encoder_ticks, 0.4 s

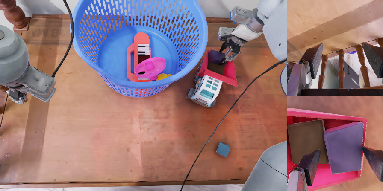R joints -121 -66 37 51 81 1 -73, 603 -363 113, -1 17 -99, 97 -22 -5, 67. L joints 67 64 -42 -114 -45 6 66, 389 306 259, 17 24 -96, -91 41 -6, 59. Camera 144 2 865, 35 -5 -93, -1 -100 5
668,1298,2464,2625,2974,2060,1219,67,2813,2781,1568,749,1536,2111,2797,59

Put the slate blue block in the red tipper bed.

795,1315,2436,2740,2955,2039,1254,67,2813,2781,1568,749,1536,2111,2797,60
